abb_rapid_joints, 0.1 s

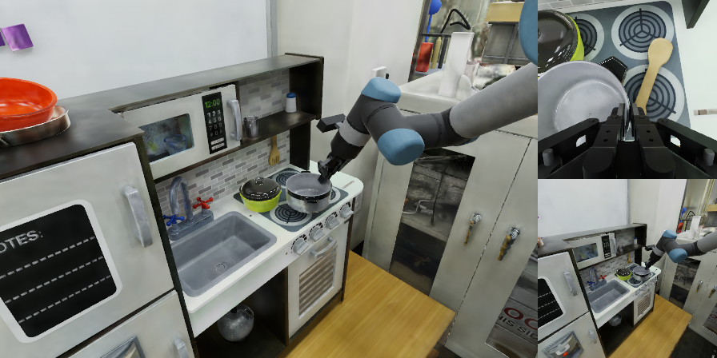R joints -210 -60 99 -150 -74 -23, 702 -171 82, 44 7 -90, -4 -99 -9, 7. Camera 239 448 523, 65 -57 -50, -68 -73 -4
MoveAbsJ [-209.9,-60.3,99.3,-150.2,-74.1,-23.4], vmax, fine, tool0;
g_MoveTo 6.9;

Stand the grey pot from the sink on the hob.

MoveAbsJ [-209.9,-59.6,99.1,-150.8,-74.1,-23.4], vmax, fine, tool0;
g_MoveTo 0.0;
